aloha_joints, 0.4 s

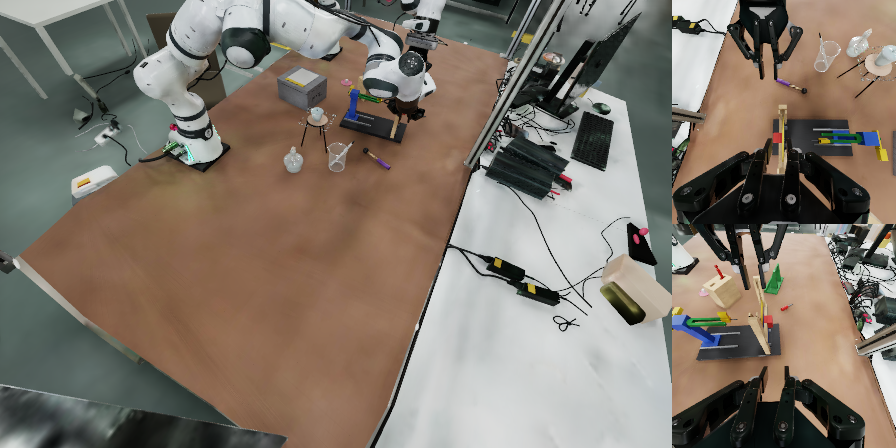R joints 2 46 30 -79 14 133 -81, 675 -111 188, -3 56 -83, 100 7 1, 30. L joints -19 37 -21 -81 -5 132 52, 622 47 235, 5 -37 -93, -99 -13 0, 27. Camera 860 -1147 876, -22 54 -81, 89 46 7
[-0.330, 0.649, -0.361, -1.419, -0.090, 2.296, 0.915, 0.31, 0.033, 0.802, 0.518, -1.382, 0.249, 2.313, -1.411, 0.34]

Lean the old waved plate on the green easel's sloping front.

[-0.326, 0.635, -0.363, -1.438, -0.097, 2.300, 0.915, 0.31, 0.032, 0.816, 0.521, -1.373, 0.259, 2.327, -1.396, 0.34]
